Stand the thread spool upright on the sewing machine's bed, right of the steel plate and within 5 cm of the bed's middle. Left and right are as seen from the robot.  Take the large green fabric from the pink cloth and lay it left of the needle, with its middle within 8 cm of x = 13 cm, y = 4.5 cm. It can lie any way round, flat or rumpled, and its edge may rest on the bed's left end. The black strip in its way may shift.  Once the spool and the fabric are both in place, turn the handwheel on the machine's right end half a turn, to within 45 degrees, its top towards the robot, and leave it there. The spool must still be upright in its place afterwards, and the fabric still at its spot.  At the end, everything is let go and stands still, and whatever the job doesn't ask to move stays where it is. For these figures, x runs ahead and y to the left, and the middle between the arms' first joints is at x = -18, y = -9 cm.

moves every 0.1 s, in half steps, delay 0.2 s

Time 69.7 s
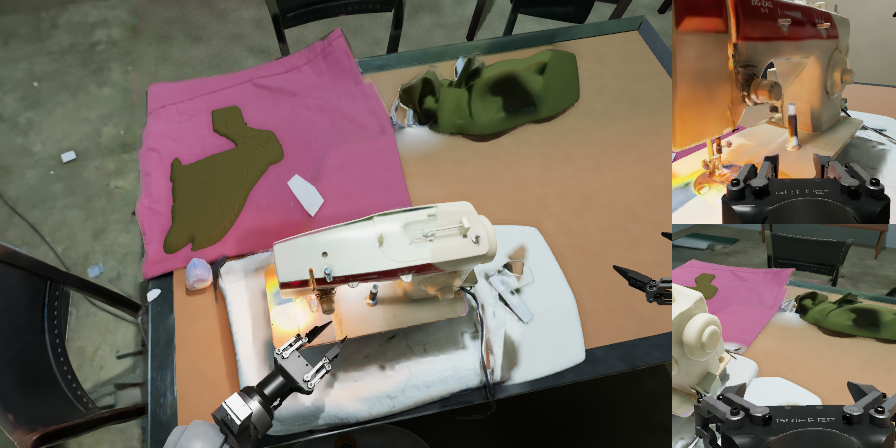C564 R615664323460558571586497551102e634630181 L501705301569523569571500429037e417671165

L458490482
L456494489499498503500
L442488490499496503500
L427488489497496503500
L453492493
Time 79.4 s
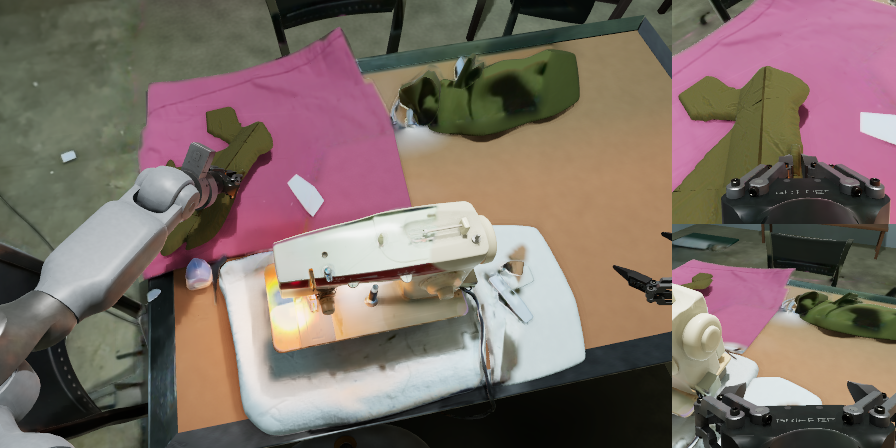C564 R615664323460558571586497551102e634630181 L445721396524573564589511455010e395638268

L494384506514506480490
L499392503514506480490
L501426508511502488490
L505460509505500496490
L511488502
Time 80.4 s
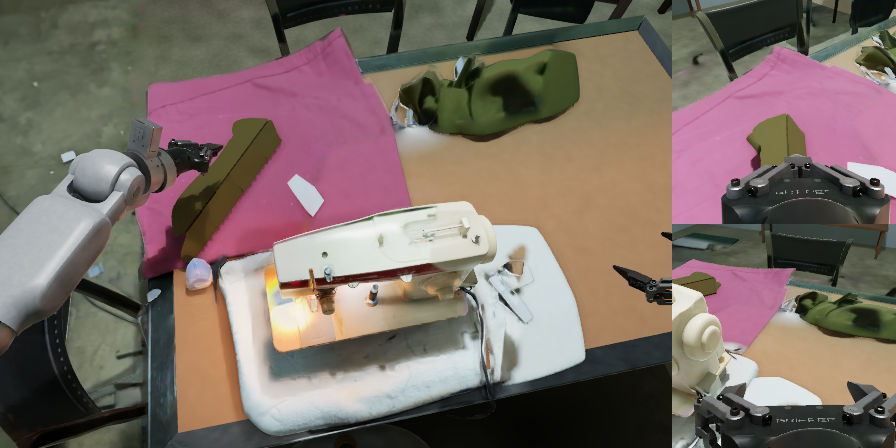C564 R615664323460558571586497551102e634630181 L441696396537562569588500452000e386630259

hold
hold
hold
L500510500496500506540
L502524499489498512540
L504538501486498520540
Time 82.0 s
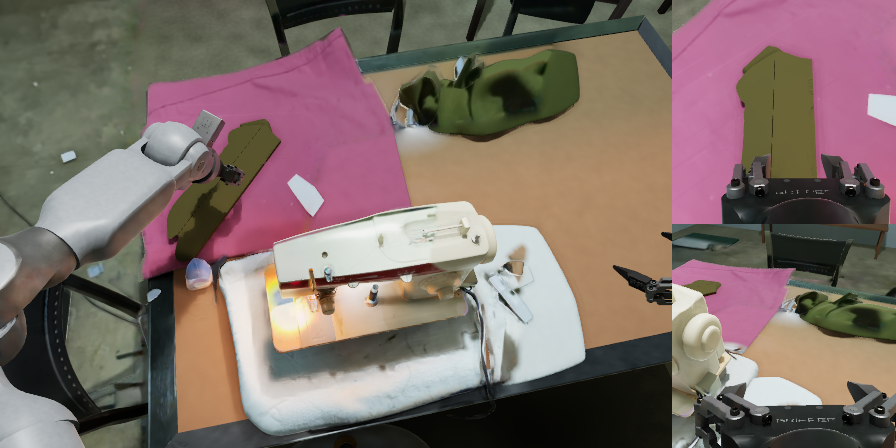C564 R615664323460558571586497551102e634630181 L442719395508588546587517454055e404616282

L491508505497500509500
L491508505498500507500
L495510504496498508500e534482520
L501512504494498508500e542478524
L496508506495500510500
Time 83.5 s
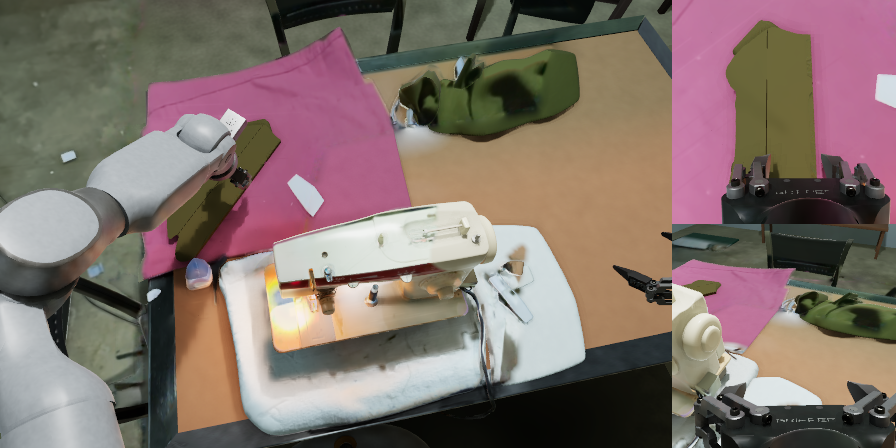C564 R615664323460558571586497551102e634630181 L442726395496593538585523453055e420608293

hold
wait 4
L498506501502500506500
L497512499506500511500
L504516494503500509500
L507522489503502509500e527488510
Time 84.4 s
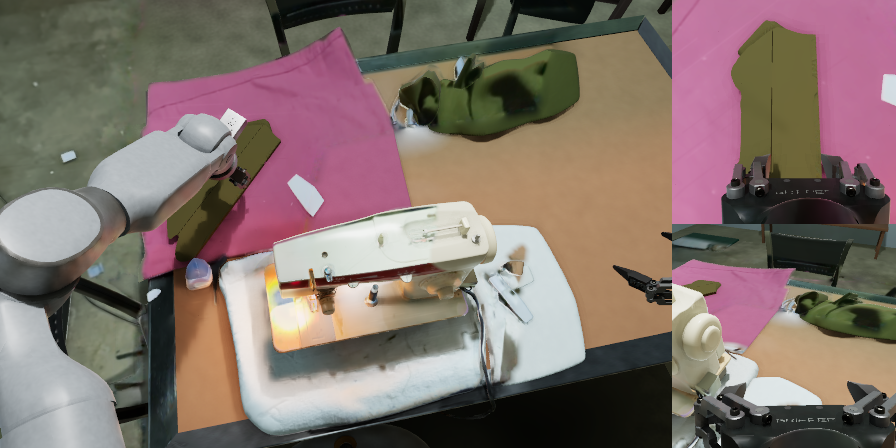C564 R615664323460558571586497551102e634630181 L441726396493592540585526454055e421608293

L503518495506500511500e532482513
L496516495504502513500
L498516494503502509500
L501516496502500506500
L502520493e517502507
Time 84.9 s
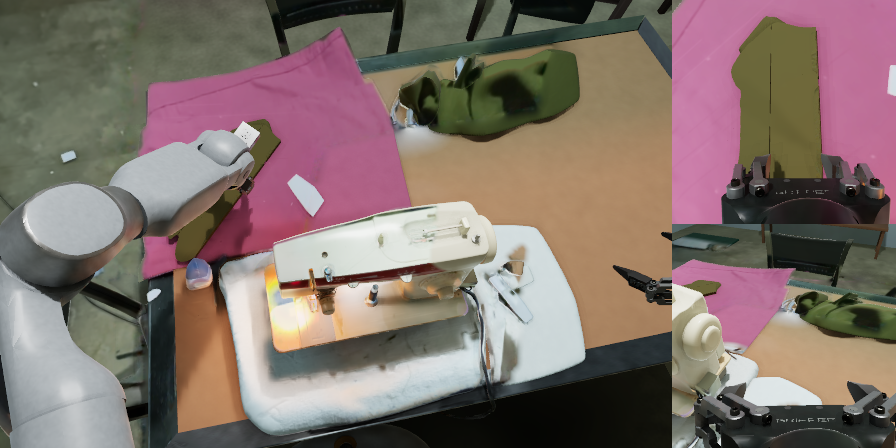C564 R615664323460558571586497551102e634630181 L441729396485588544582536455055e426606295

L503520495e520500508
L497514499
L496512501
L499518498
L499520496
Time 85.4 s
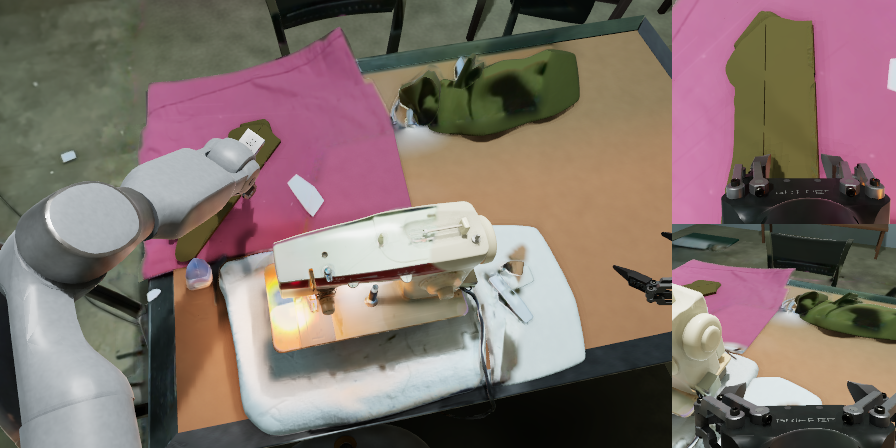C564 R615664323460558571586497551102e634630181 L441733395483588545581538455055e428607296

L499518498
L500500500
L500500500500500500500
hold
hold
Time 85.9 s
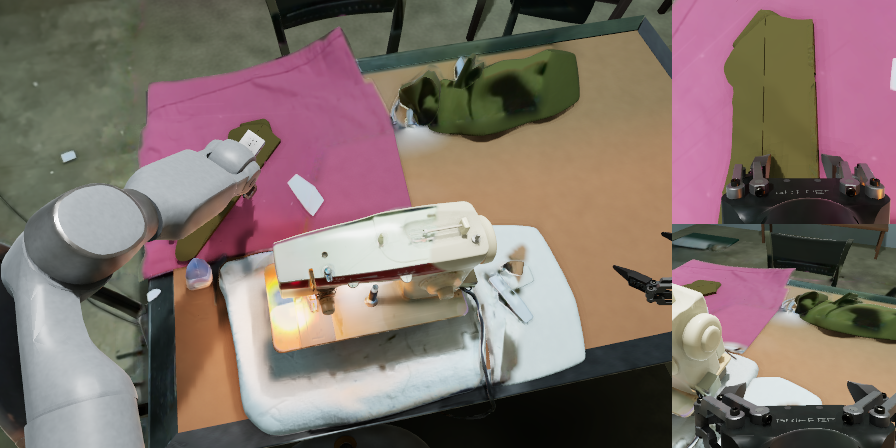C564 R615664323460558571586497551102e634630181 L441734396483588545581538456055e429609296

L501504496500500500460
L501504496500500500460
L499504496500500500460
L495504497498500501472
L495504497498500501485
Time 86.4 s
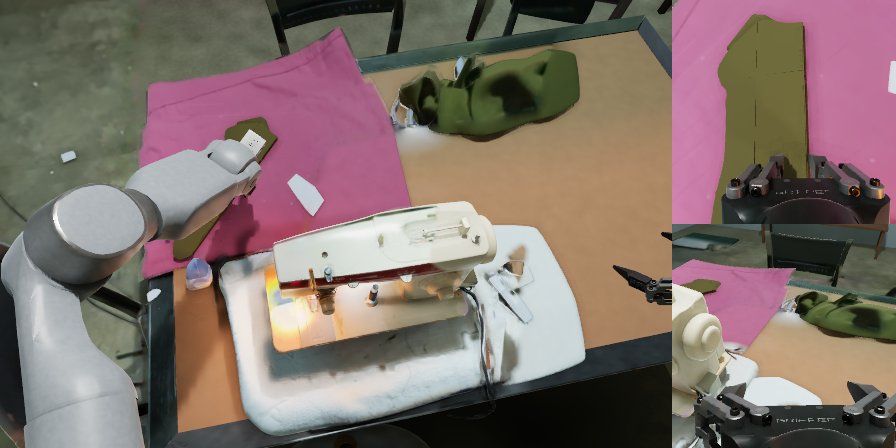C564 R615664323460558571586497551102e634630181 L442734396484587546581538456015e429609296

L496500499
hold
hold
hold
L496486501499500498500
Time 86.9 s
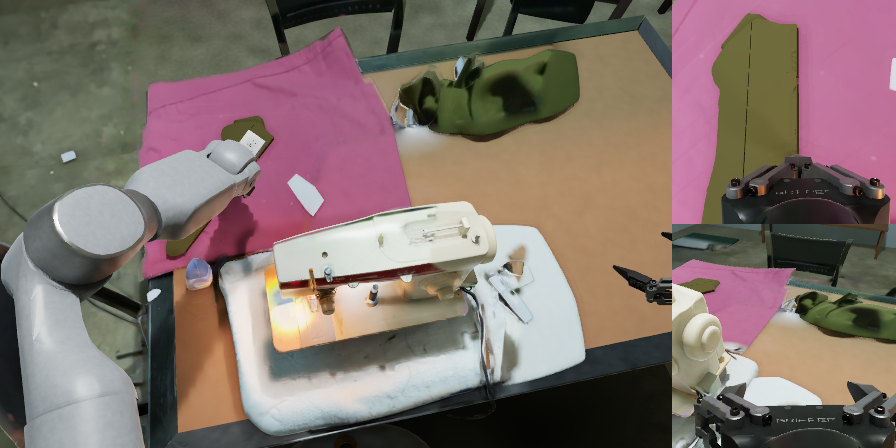C564 R615664323460558571586497551102e634630181 L441734396484588545581538456000e429608296

L495472504498500494500
L491458510498500494500
L491456510498500494500
L492456509498500494500
L491458510498498494500
L497472509e506478500
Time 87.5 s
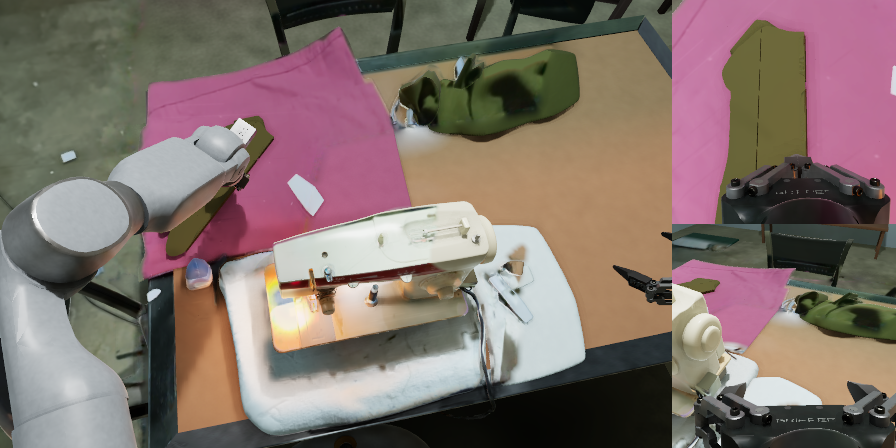C564 R615664323460558571586497551102e634630181 L440727396487590543582534454000e427604295

L498486507e509486501
L504496505
L506496504
L508496504
L506496504
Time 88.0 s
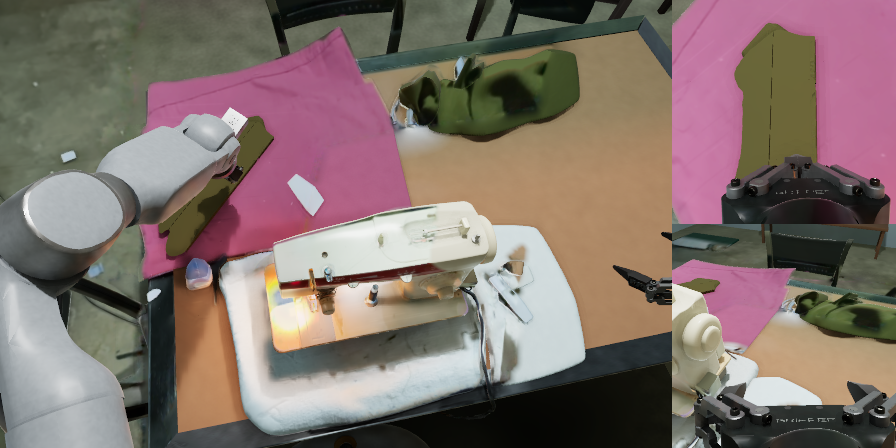C564 R615664323460558571586497551102e634630181 L438723397488590541583532455000e427601295

L506496504
L505498503
hold
hold
hold
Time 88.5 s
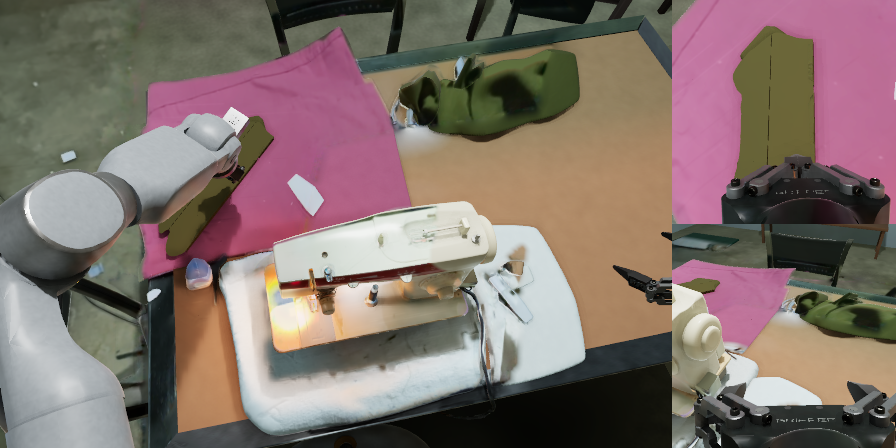C564 R615664323460558571586497551102e634630181 L439723397488590542583532455000e427601295

L496500508503502491540
L492504513505502484540
L473510520507500477540
L478514522508502468540
L470514525508502468540
L468512525509502470540
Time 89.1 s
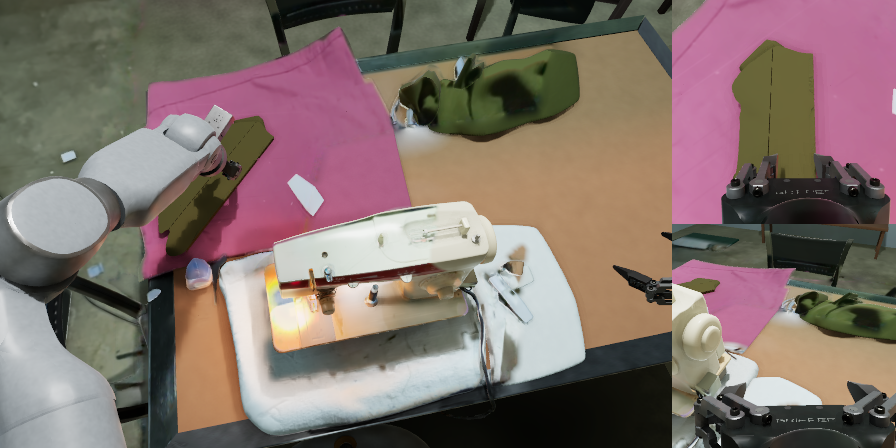C564 R615664323460558571586497551102e634630181 L439724401503589546586521454045e423603293

L479508518506500481535
L477506514504500486522
L491504516505502484510
L479510513506500485500
L480508511504500486500
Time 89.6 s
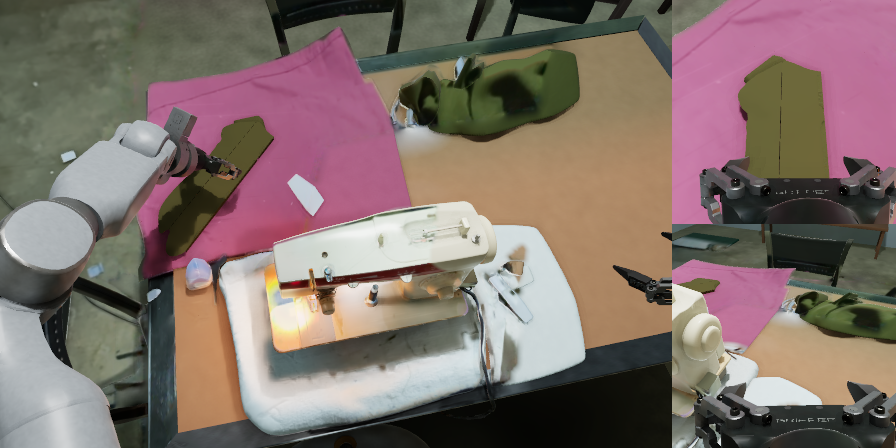C564 R615664323460558571586497551102e634630181 L435725406525582551588503452100e417613291

L485504507502500493500
L486504509502498493500
L495504510504500488500
L488510508504500488500
L489506506502500493500
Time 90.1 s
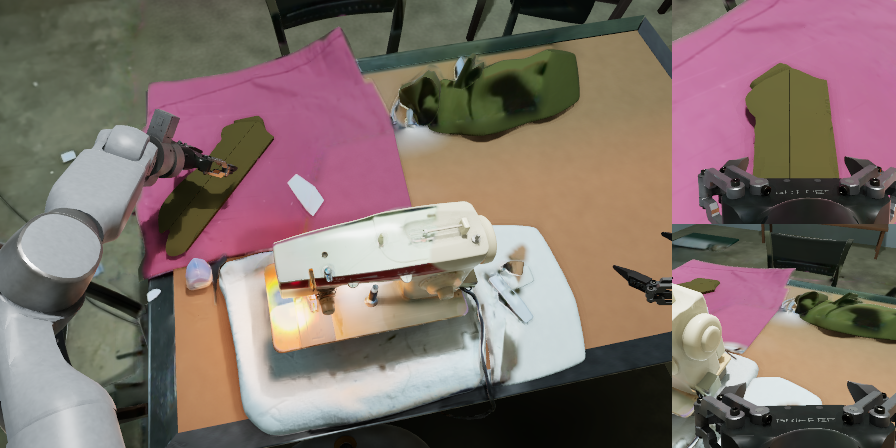C564 R615664323460558571586497551102e634630181 L433726408533578553587496451100e417620291

L493502504
hold
L501504497
L501506497
L501506497
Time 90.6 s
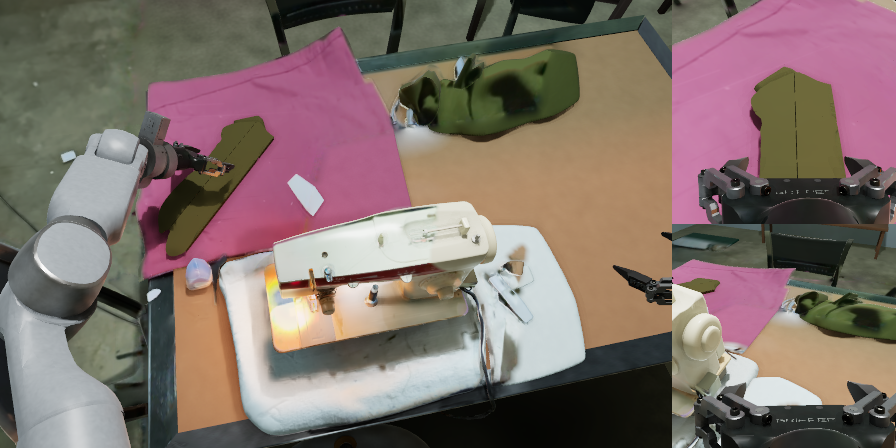C564 R615664323460558571586497551102e634630181 L431726409536576554587493451100e418625291

L501504497
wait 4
L499504498497500499500
L501510496496500495500
L501516496498500494500
L499518496498498494500
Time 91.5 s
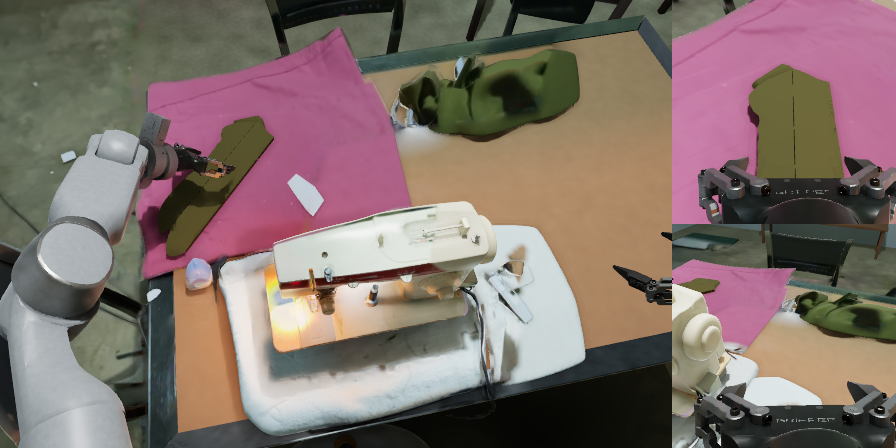C564 R615664323460558571586497551102e634630181 L432727409537576553587491451100e418626291

L499510498
L502510499
L502512499499500498500
L503518497
L499512498
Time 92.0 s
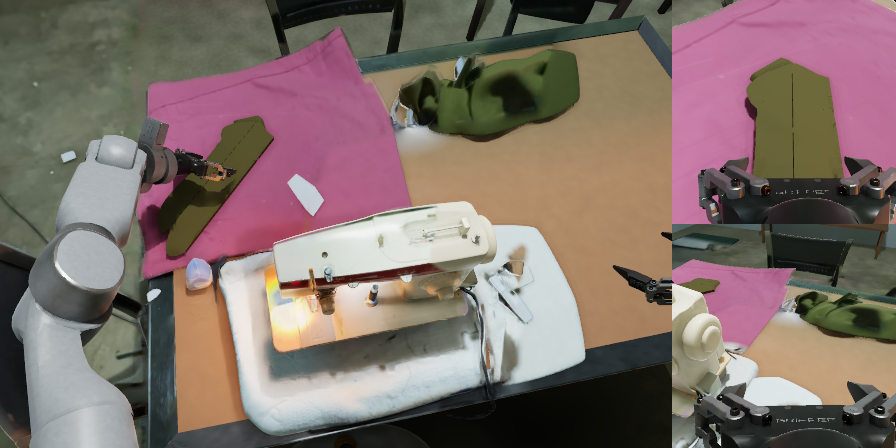C564 R615664323460558571586497551102e634630181 L432730408540575552587488452100e420631291

L498508501e510522499
L501510502e516528499
L502516499
L505514496e508514499
L509510495e496498499
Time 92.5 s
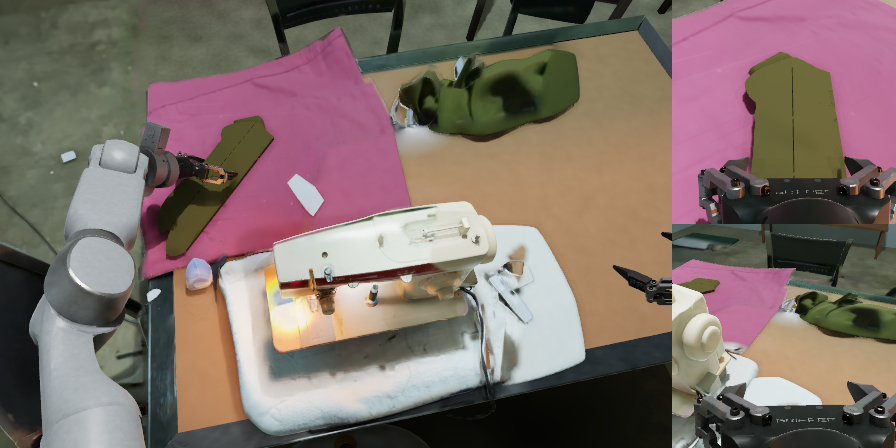C564 R615664323460558571586497551102e634630181 L432733408540575552587487452100e422635290

L509504495
L512498492
L510494492
L512492492e489484498
L513492494
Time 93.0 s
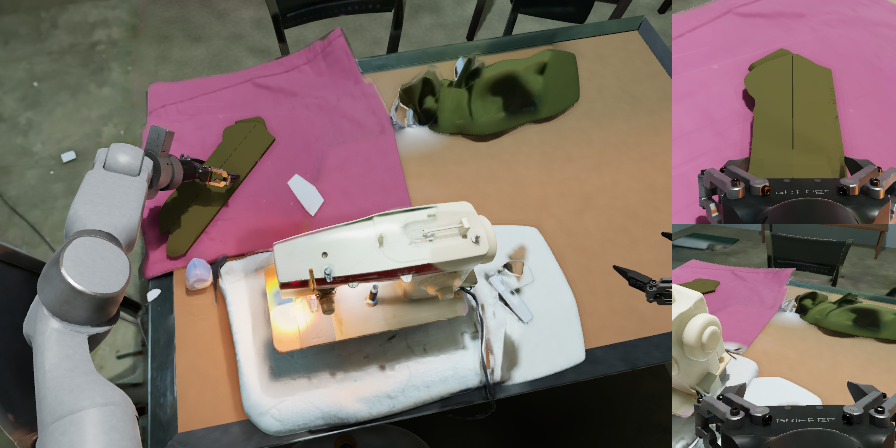C564 R615664323460558571586497551102e634630181 L433734407539576552587487452100e421633290

L511490494
L509488497
L509488497
L509488495
L509488495
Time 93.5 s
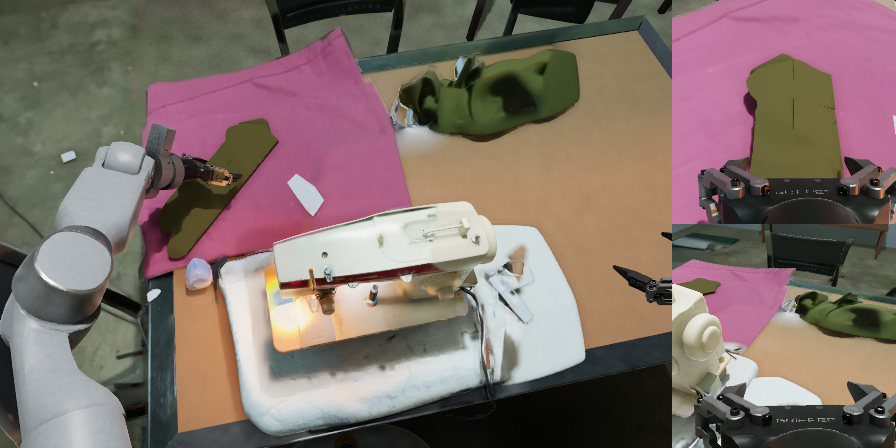C564 R615664323460558571586497551102e634630181 L435732406540576552587487452100e417628289

L511490494
L512490492
L512490492
L513490494
L513492494
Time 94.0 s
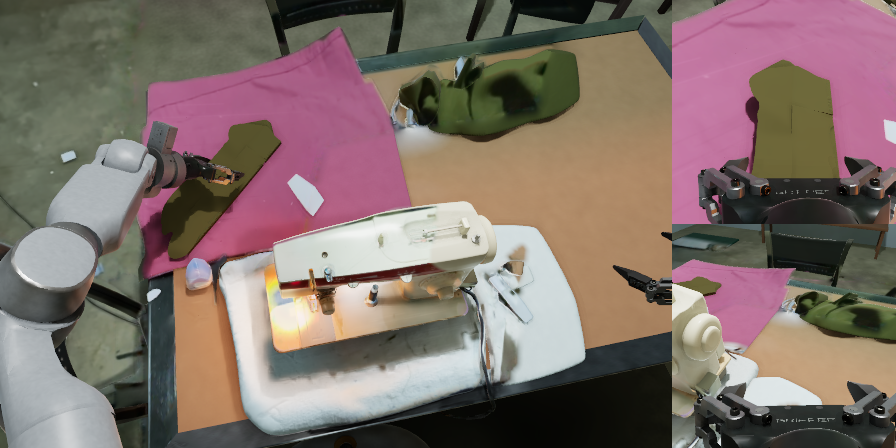C564 R615664323460558571586497551102e634630181 L437729405540575552587487452100e414624289

L512492492
L512492492
L514492491
L514494491
L516494490
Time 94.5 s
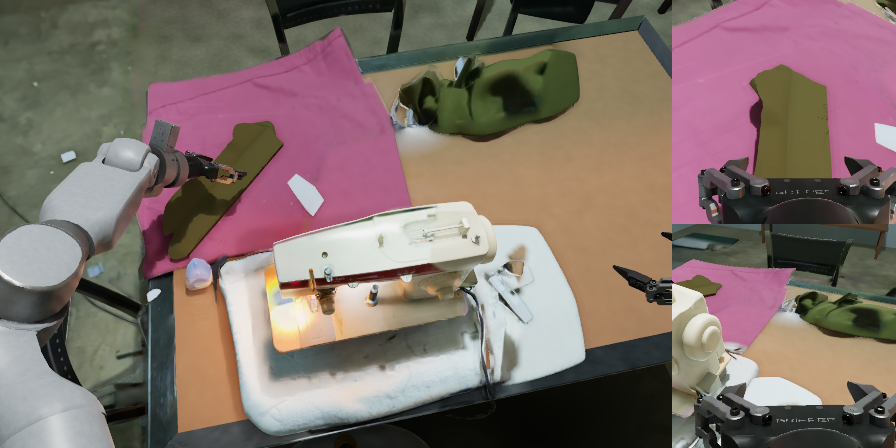C564 R615664323460558571586497551102e634630181 L439726404540575552587488452100e412620288

L514494491
L514496491
L510500492
L506502494
L503502497
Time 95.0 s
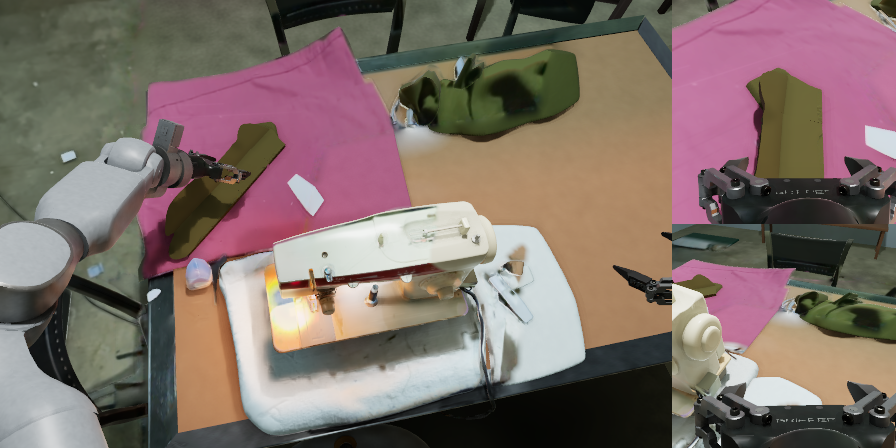C564 R615664323460558571586497551102e634630181 L442724402540575552587487452100e411617287

hold
hold
hold
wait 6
L492504496496502506487
L486504496491504511487
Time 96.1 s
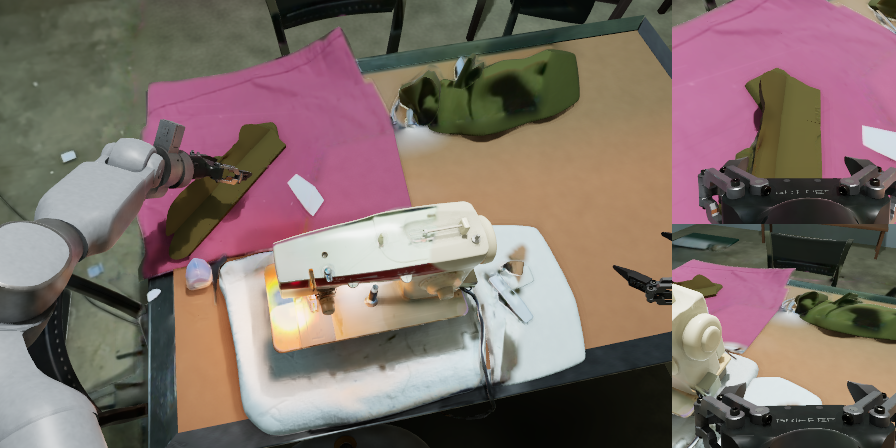C564 R615664323460558571586497551102e634630181 L442724402540575552587487452100e411617287

L485504499491504516474
L486498503491504518481
L486498503491504518471
L487500504491504516480
L487502506491504516471
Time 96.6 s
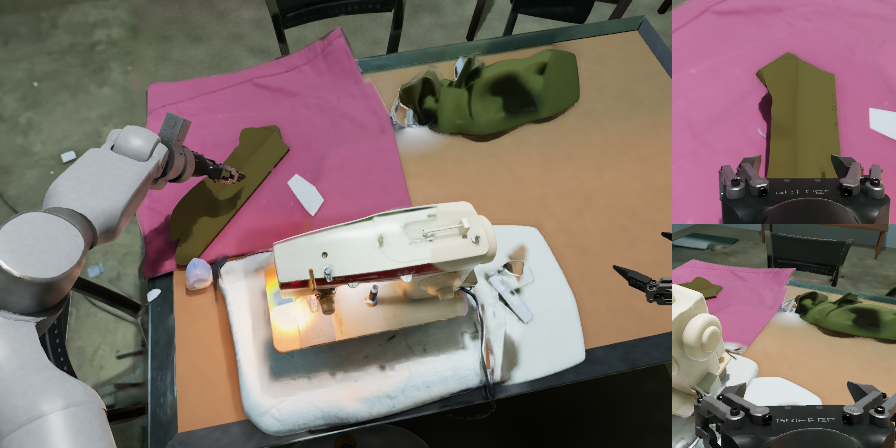C564 R615664323460558571586497551102e634630181 L440726401533583544586492450072e415616290

L485502507491504518480
L487502506491504518472
L489504506491504518481
L490504508491504518473
L490502508491504518482
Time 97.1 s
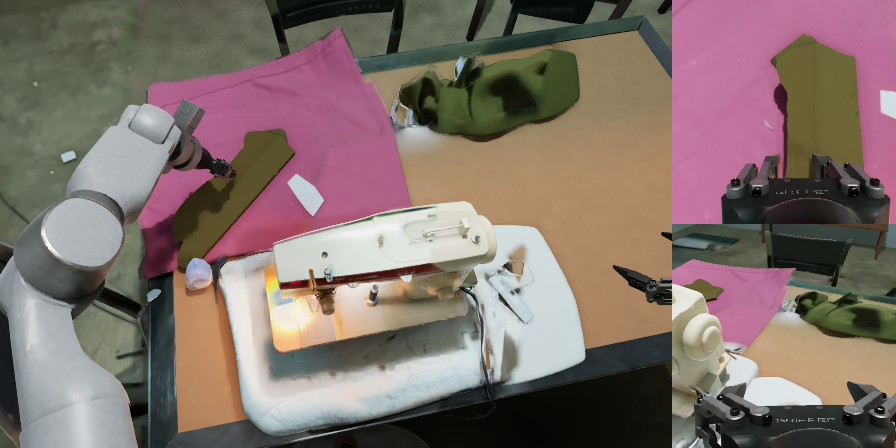C564 R615664323460558571586497551102e634630181 L438728401522591535585500447032e424616294

L492500507495502510477
L491500505499500504480
L490502501501500502482
L492502501501500502484
L492502501501500502485
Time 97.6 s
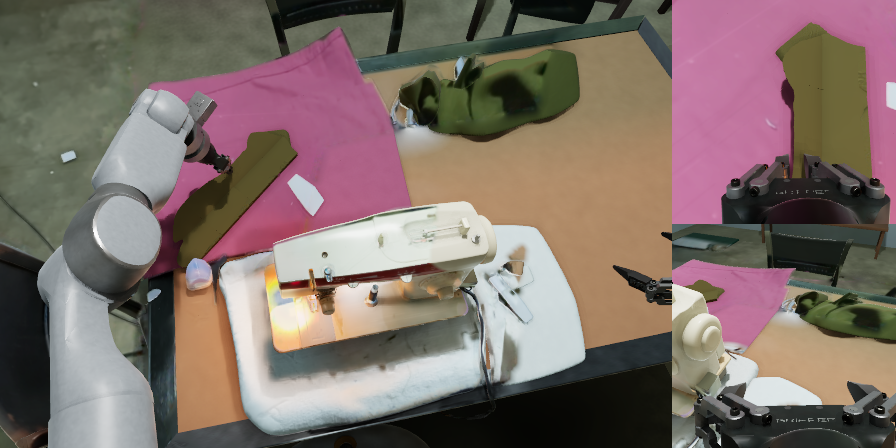C564 R615664323460558571586497551102e634630181 L437728402515594529584503445016e432620297

L492502501501500502485
L492502501
L503482495
L511462490
L529442486
L540434487
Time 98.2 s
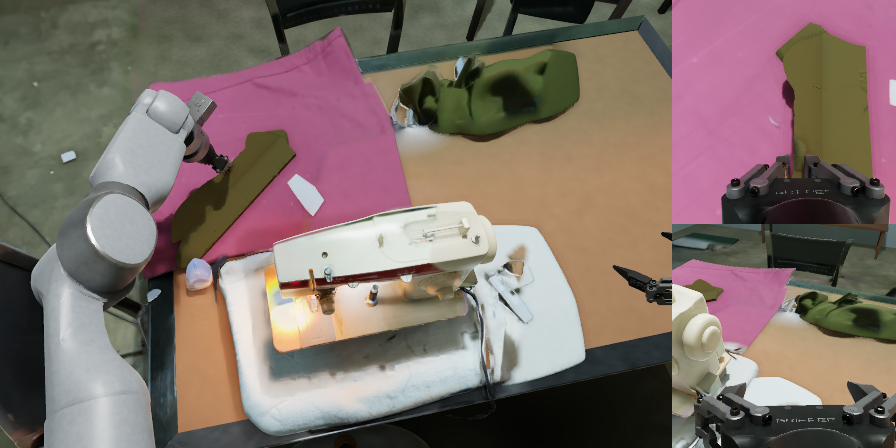C564 R615664323460558571586497551102e634630181 L436727401513595530584505446015e431617297

L544430485
L542428486
L531452492
L521478499
L510496499
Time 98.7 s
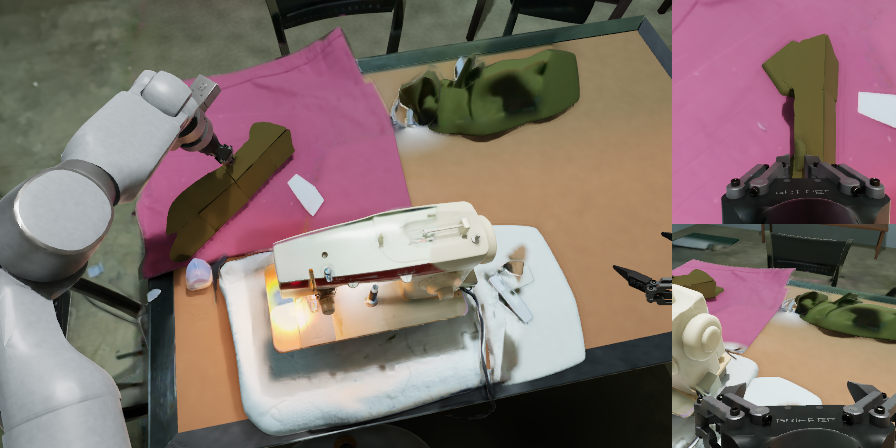C564 R615664323460558571586497551102e634630181 L442712397513595530584505446015e425602294

L507492502
L506490504
L506490504
L506490506
L504492505
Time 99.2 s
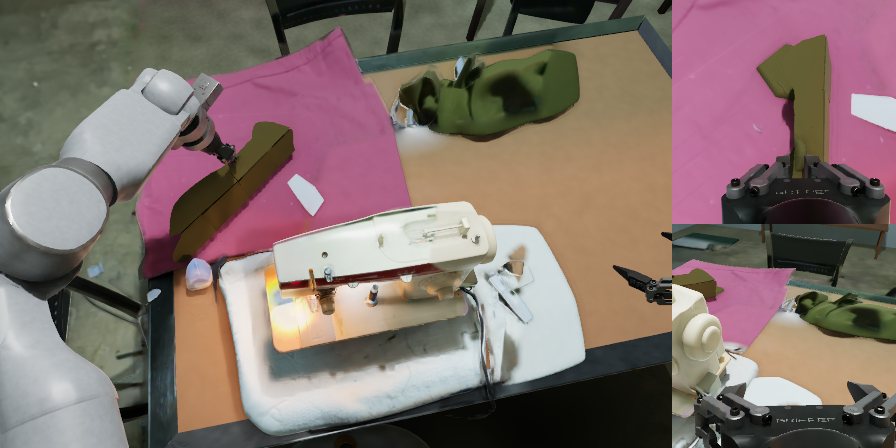C564 R615664323460558571586497551102e634630181 L444712397514595529584505445015e425600294

L501496504
hold
hold
hold
hold
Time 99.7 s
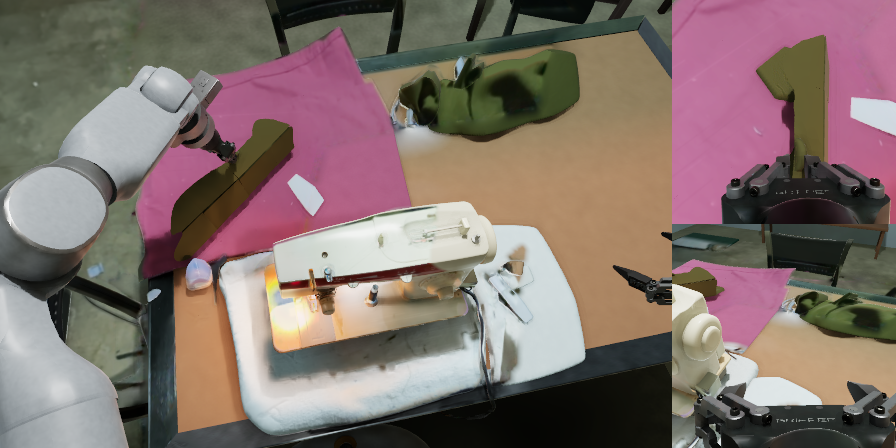C564 R615664323460558571586497551102e634630181 L444711397514594530584504446015e425599294

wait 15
L494482500
L488466502
L479448505501498502490
L472446503
L471446501
L473448501501498502490e506458492
L473446496e507452489
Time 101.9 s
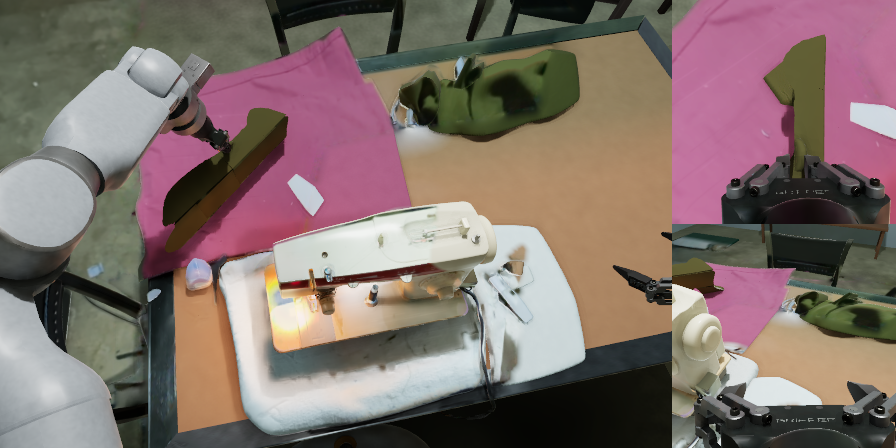C564 R615664323460558571586497551102e634630181 L441701398514594530584504445015e424594293

L475444494501498504490
L473440482501494502490
L467436471498492501490
L464434462497492499490
L469438458499492498490
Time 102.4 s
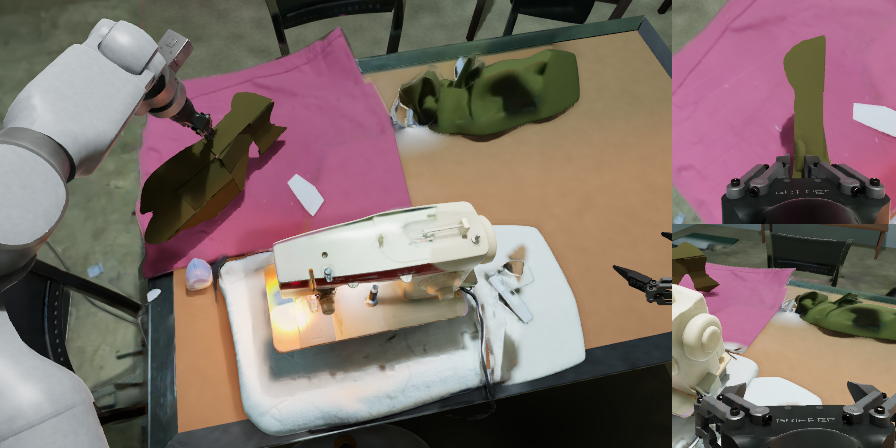C564 R615664323460558571586497551102e634630181 L436687396513594531585505448015e424583288

L469446447499490498490
L471450440498490501490e496424451
L479460431498488501490e501426447
L483468430498486501490
L487482437497488499490
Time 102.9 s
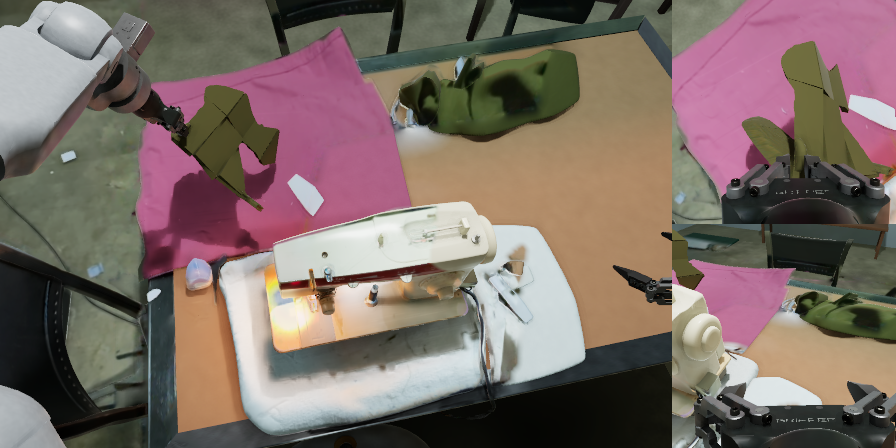C564 R615664323460558571586497551102e634630181 L429672385511594532590504456015e421566278

L488486434497488499490
L490486427497486499490e513444449
L493486435497488499490e524446458
L493490435498488501490
L493492429500486500490
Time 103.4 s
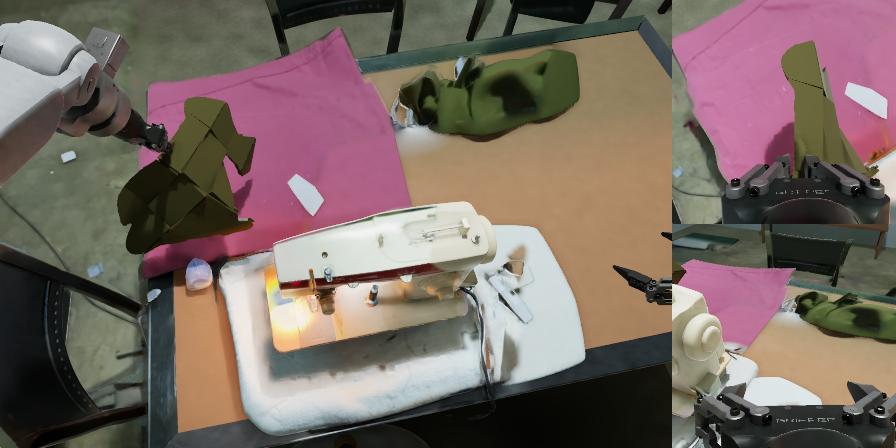C564 R615664323460558571586497551102e634630181 L426666368508594532595503468015e421552264

L497492435499488498490e521458455
L499496433497488499490e528460459
L496496425498486501490
L496498432498488501490
L500504432497488499490
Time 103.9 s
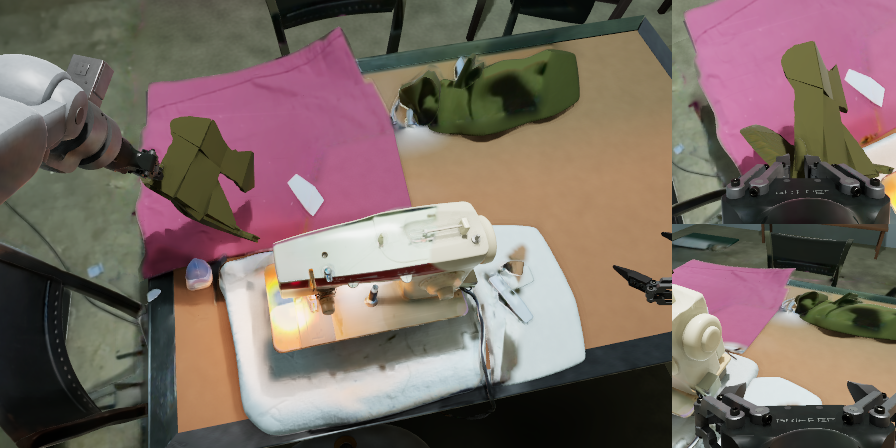C564 R615664323460558571586497551102e634630181 L425663353504594533598503479015e425542253

L503504427499486498490
L501502434499488498490
L502504432499488498490
L501504428499486498490
L503504434499488498490
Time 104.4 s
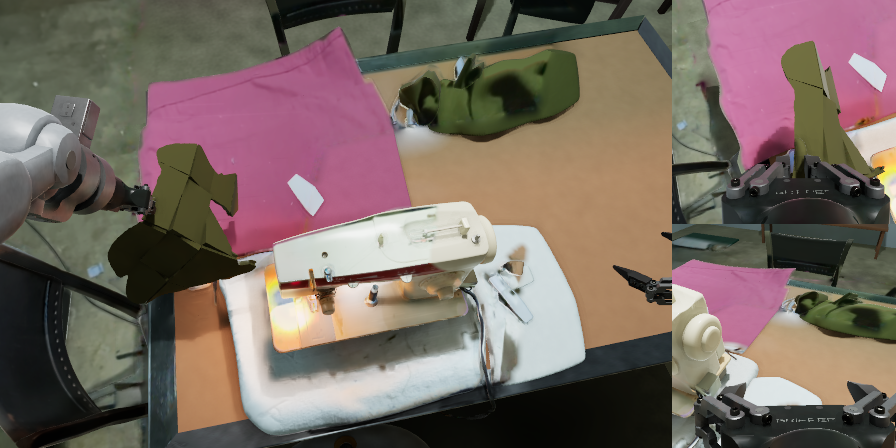C564 R615664323460558571586497551102e634630181 L425663338502594533599502489015e426536241

L505506433499488498490e488492445
L505506427500486500490e485492437
L507508432497488499490
L509510434497492499490
L505510429499490498490
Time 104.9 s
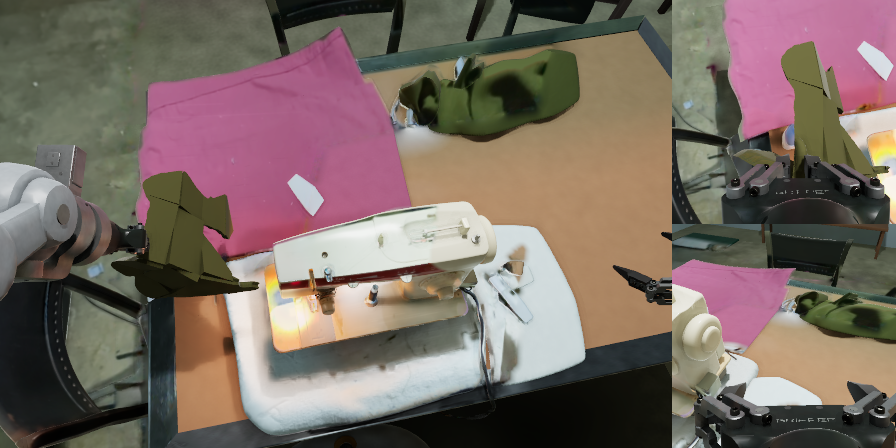C564 R615664323460558571586497551102e634630181 L426664322498594533600501501015e425533228

L506508443499492498490e488500451
L508512442e484504453
L513514439500496500490
L509514446
L509514453498496501490e490504465
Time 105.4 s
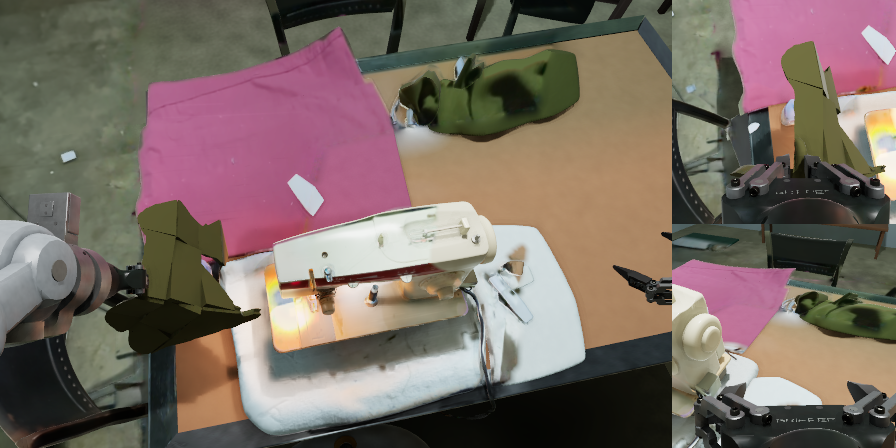C564 R615664323460558571586497551102e634630181 L427666306497594533600501507015e424532216

L506510460e486508465
L510510461499498498490
L506508468
L505508477499498498490
L504506482
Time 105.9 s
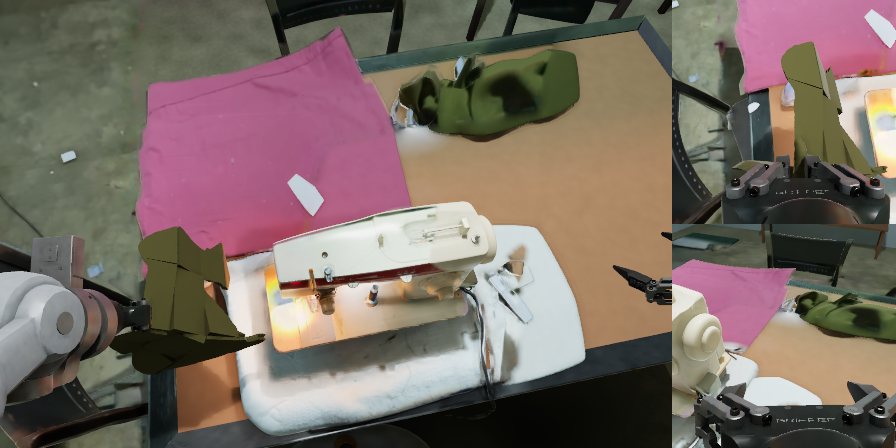C564 R615664323460558571586497551102e634630181 L429668298496595532600501509015e424532209

L502506482500496500490
L502504482
L502504482e487508479
L501504483e482510479
L506506485
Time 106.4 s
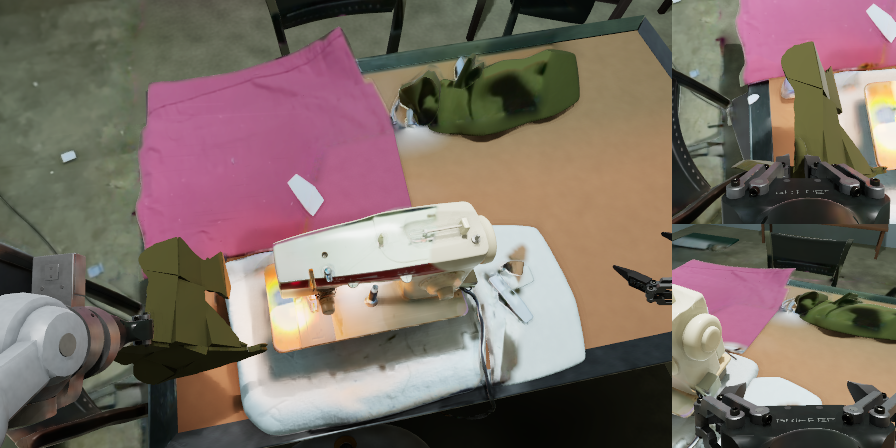C564 R615664323460558571586497551102e634630181 L429669294495595532599501511015e424532205

L503504491
L501502496
hold
hold
hold
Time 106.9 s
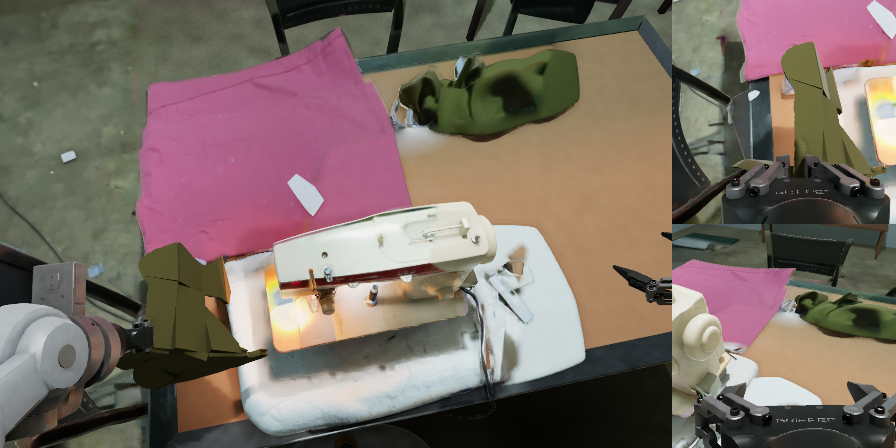C564 R615664323460558571586497551102e634630181 L430670291495595532599501511015e423534203

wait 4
L520498497501502496490
L538494494501504489490
L558494491501508485490
L564494489503510484490
L564508489501510483490
L560520490499510484490
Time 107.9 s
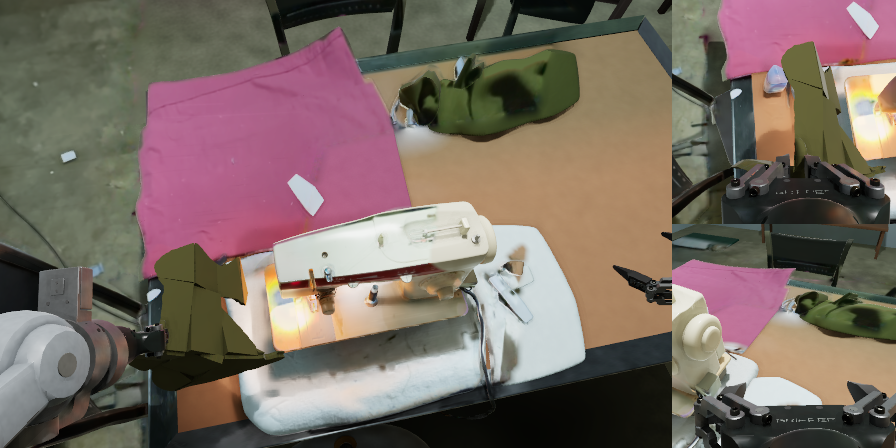C564 R615664323460558571586497551102e634630181 L438669290503594533599493508015e420535201

L549536494499508485490
L539546495500506487490
L528554495498504488490
L522556497498504488490
L511552501498502488490
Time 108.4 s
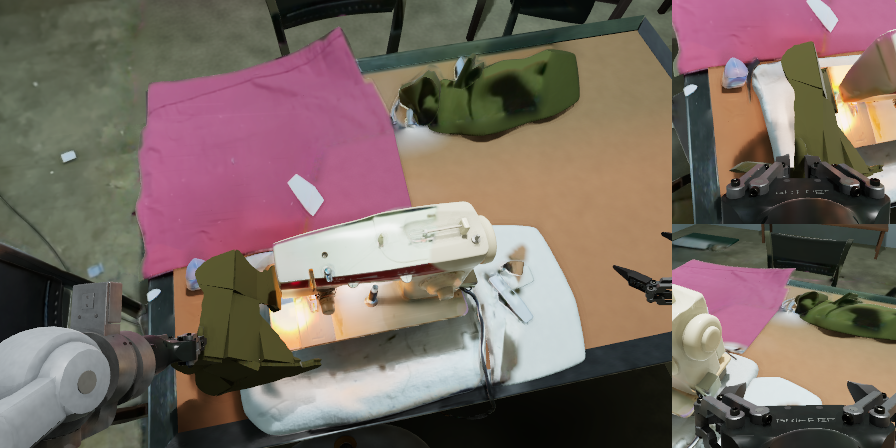C564 R615664323460558571586497551102e634630181 L449676290517593534598481501015e411540206

L502548506498498488490e437550534
L492550507498498488490e437556527
L489550504498498488490
L488536496496498495490
L490534491494500496490
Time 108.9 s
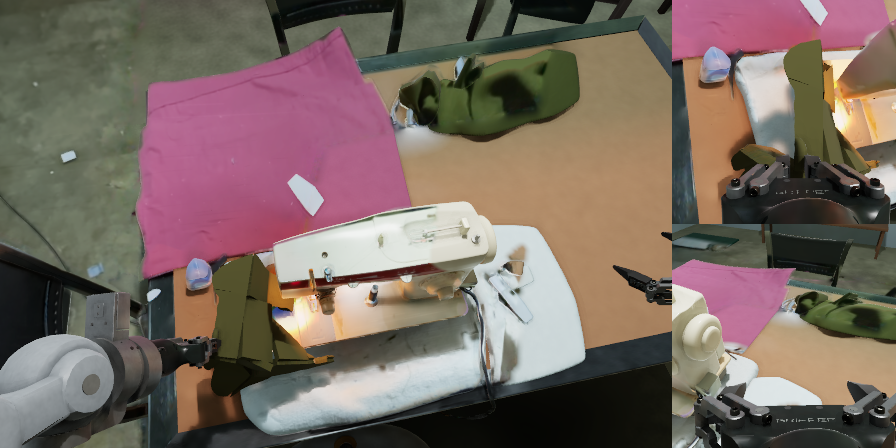C564 R615664323460558571586497551102e634630181 L451688293529589535595470499015e397550216

L494538487494500496490
L490542484492498494490
L494536477491500497490
L493536473491500499490e481524506
L494536468489500499490e479526505
